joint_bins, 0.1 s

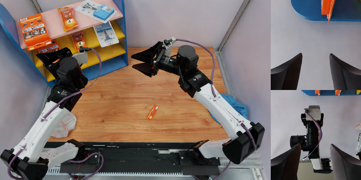R joints 32 78 78 0 -32 90, 285 12 438, 44 90 -1, -1 -1 -100, 55. L joints -25 61 68 -6 -70 90, 281 366 449, 71 71 1, 1 -1 -100, 50. Camera -159 0 965, 51 2 -86, 1 -100 -2

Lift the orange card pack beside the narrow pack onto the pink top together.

128 128 128 128 128 128 157 128 128 128 128 129 128 142
